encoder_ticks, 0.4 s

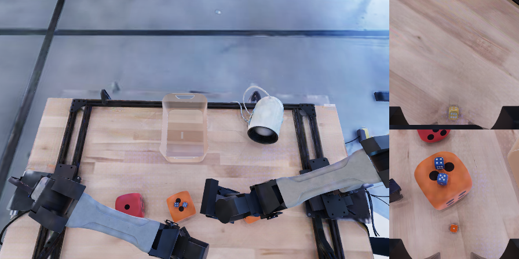R joints 6 100 59 -18 14 21, -61 -86 77, 13 55 -83, 98 -21 1, 42. L joints -14 128 95 -45 10 36, -163 58 24, -24 -13 -96, -52 85 1, 43. Camera -144 5 884, 40 -2 -91, -2 -100 1
2114,3186,2725,1840,2212,2292,42,1890,3504,3129,1539,2163,2459,43

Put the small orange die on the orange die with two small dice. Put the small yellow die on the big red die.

2127,3297,2680,2045,2311,2380,44,1880,3509,3114,1581,2176,2483,44
